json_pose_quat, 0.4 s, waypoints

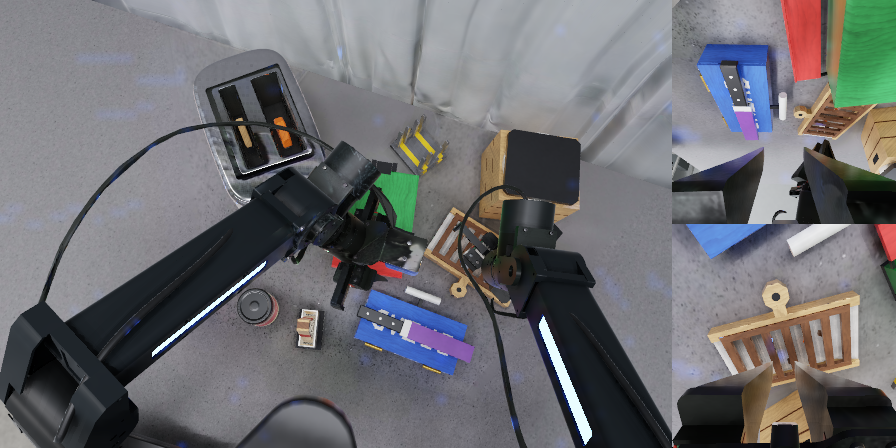R 428 -201 79, 23 -4 -97, 53 84 9, 20. L 369 -34 159, -5 -60 -80, 100 -7 -1, 34. Camera 245 5 797, 25 7 -97, 27 -96 0
{"right": {"position": [0.428, -0.201, 0.079], "rotation": [0.115, 0.280, 0.953, 0.013], "gripper": 0.020}, "left": {"position": [0.369, -0.034, 0.159], "rotation": [0.212, 0.694, 0.647, -0.234], "gripper": 0.034}}

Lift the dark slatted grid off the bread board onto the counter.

{"right": {"position": [0.456, -0.202, 0.052], "rotation": [0.186, 0.155, 0.970, -0.030], "gripper": 0.019}}
